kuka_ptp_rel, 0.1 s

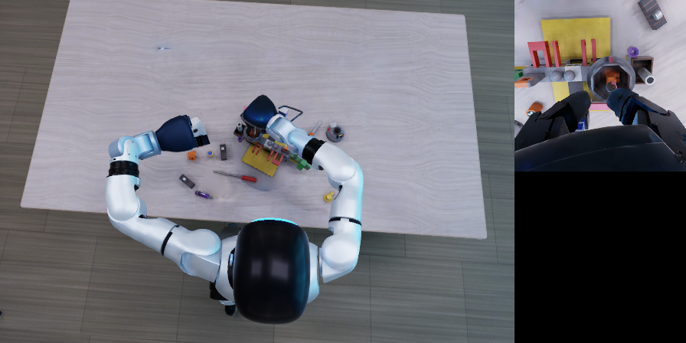R joints -93 -25 91 30 -5 6 -1, 370 33 130, -2 -2 -100, 48 88 -3, 17, tips -16 78 126, -14 101 124, -51 51 53. L joints -63 82 -53 32 54 -64 48, 295 211 188, 26 -15 -95, 10 -98 18, 25, tips 2 66 126, 3 99 132, 43 43 56. Camera 31 27 996, 23 1 -97, 3 -100 0

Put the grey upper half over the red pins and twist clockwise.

R: PTP_REL {A1 1.29, A2 -2.86, A3 -1.41, A4 -5.11, A5 0.88, A6 5.25, A7 -1.28}
R: GRIP(23.6)
L: GRIP(29.5)
